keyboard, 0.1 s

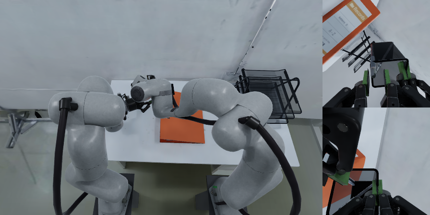R -25 943 650, 23 74 63, -17 -61 77, 3. L -54 984 590, 90 13 42, -24 -65 72, 29. Camera 1144, 0 88 47, 100 0 0

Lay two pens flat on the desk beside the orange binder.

R> x3
